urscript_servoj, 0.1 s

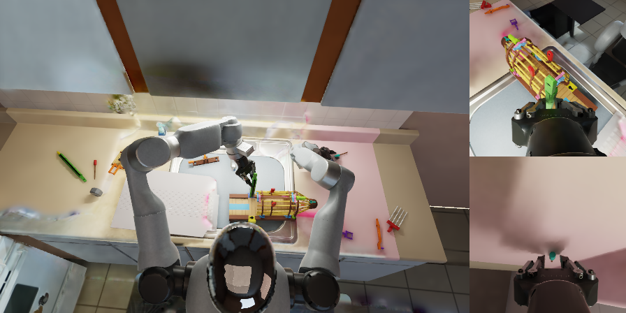R joints -151 -77 49 55 5 -29 -53, 690 -484 11, 36 -77 -53, 90 43 -1, 31. L joints 126 75 -74 -81 -69 -7 65, 422 -45 154, -31 -39 -87, -77 64 -1, 19. Camera -95 11 1228, 52 3 -85, 6 -100 1
servoj([-2.6303, -1.3513, 0.8590, 0.9542, 0.0848, -0.5130, -0.9290]) # right
rq_move(177) # right
servoj([2.1919, 1.3028, -1.2831, -1.4187, -1.2114, -0.1248, 1.1348]) # left
rq_move(208) # left

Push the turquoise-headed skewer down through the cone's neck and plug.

servoj([-2.6347, -1.3494, 0.8657, 0.9492, 0.0821, -0.5103, -0.9311]) # right
rq_move(189) # right
rq_move(255) # left
